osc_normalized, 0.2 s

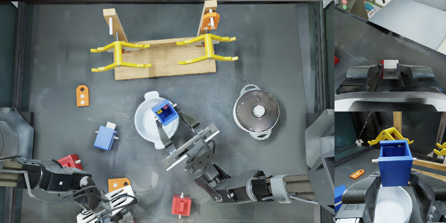R 74 5 139, 80 60 0, 60 -80 -2, 40. L -203 111 39, -61 -37 -70, -50 86 -2, 23. Camera -2 -9 857, 12 1 -99, 1 -100 -1

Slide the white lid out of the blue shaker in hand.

[0.001, -0.002, 0.007, 0.000, 0.000, 0.000, 1.00, 0.000, -0.001, -0.032, 0.000, 0.000, 0.000, 1.00]
